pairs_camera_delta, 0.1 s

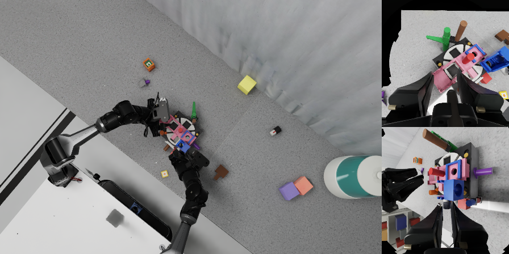R -51 102 1397, -29 -58 77, 57 54 62, 14. L -98 -32 1407, 56 4 83, 17 97 -16, 45. Camera 1503, 1 -16 -99

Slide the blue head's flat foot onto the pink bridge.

R: position x=-3 y=+0 z=+1 rotation rx=-0.6 ry=-1.0 rz=-0.6 grip=-14 | L: position x=+0 y=+0 z=+0 grip=-1
